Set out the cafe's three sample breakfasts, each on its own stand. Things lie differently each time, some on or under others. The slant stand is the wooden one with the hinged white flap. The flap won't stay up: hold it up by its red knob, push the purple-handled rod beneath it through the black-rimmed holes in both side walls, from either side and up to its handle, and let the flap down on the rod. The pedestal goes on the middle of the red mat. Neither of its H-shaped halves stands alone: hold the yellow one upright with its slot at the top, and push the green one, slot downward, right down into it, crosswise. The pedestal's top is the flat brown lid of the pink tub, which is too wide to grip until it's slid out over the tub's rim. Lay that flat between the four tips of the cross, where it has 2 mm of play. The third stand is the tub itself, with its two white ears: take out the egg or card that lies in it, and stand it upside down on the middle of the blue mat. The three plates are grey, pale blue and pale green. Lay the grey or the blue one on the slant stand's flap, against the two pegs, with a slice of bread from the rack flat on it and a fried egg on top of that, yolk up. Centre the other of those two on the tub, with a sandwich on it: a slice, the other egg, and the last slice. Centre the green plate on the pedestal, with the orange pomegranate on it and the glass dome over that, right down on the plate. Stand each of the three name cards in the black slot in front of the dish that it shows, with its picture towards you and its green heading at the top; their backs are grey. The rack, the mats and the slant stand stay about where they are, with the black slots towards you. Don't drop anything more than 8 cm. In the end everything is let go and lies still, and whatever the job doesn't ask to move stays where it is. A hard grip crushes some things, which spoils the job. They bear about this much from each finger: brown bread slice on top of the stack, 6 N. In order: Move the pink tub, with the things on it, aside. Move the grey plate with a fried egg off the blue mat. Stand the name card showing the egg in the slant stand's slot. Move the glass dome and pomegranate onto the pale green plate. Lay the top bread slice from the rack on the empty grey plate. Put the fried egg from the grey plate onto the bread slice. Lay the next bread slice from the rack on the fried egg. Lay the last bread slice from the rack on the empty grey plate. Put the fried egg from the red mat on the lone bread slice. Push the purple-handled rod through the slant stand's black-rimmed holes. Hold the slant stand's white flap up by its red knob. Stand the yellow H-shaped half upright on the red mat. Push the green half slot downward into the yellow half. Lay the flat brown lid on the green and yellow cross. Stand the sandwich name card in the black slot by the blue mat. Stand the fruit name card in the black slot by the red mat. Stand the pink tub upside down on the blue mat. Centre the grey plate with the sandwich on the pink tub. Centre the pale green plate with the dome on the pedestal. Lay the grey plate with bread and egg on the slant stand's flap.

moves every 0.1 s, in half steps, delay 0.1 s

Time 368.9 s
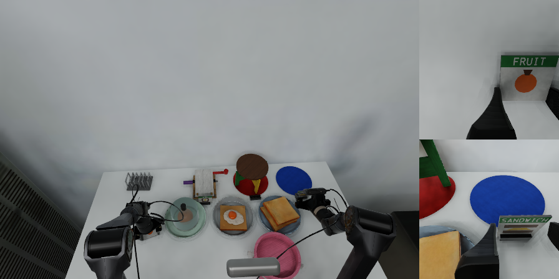C546 R605729385494551586600499507070 L433740342500600501594500535061

L497436498
L496458502
L496476502
L496482502
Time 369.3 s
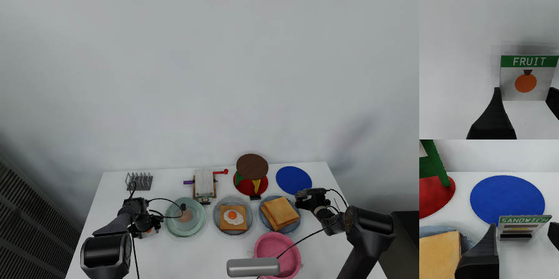C546 R605729385494551586600499507070 L433734342500600500594500535061

L496484502
L496484502
L496486502
L497490500
